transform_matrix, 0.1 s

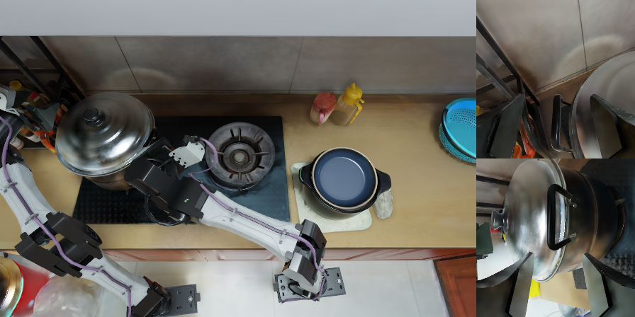R 348 193 295, 89 21 -40, -25 -50 -83, 55. L 527 479 344, 91 -41 -1, -40 -88 -25, 77. Camera 6 1 938, 44 -5 -90, -11 -99 1
right matrix: 0.377 -0.250 0.892 0.348 -0.837 -0.504 0.213 0.193 0.396 -0.827 -0.400 0.295; gripper: 0.055
left matrix: -0.092 -0.404 0.910 0.527 -0.235 -0.879 -0.414 0.479 0.968 -0.252 -0.014 0.344; gripper: 0.077

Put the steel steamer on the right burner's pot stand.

right matrix: 0.372 -0.247 0.895 0.350 -0.843 -0.493 0.214 0.193 0.388 -0.834 -0.392 0.297; gripper: 0.054
left matrix: -0.099 -0.401 0.911 0.528 -0.243 -0.878 -0.413 0.479 0.965 -0.262 -0.010 0.346; gripper: 0.075
